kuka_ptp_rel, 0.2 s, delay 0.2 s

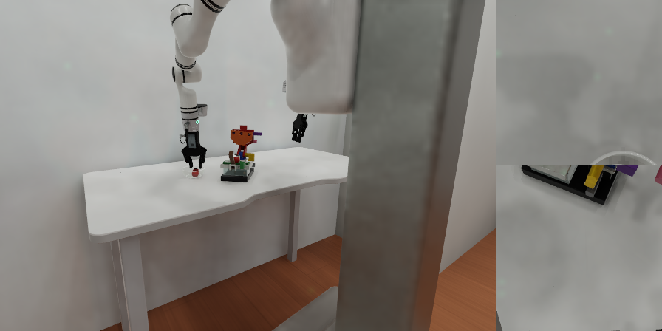R joints 44 62 -146 -102 81 54 -15, 290 -203 129, 7 20 -98, 92 -38 -1, 33. L joints -62 -100 -44 -31 -82 54 207, 447 173 41, 15 -14 -98, -70 -71 -1, 30. Camera -428 576 273, 78 -58 -24, -60 -80 0

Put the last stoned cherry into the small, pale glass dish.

R: GRIP(33.8)
L: PTP_REL {A1 0.77, A2 4.21, A3 0.34, A4 -7.80, A5 0.84, A6 2.25, A7 -4.78}
L: GRIP(30.1)
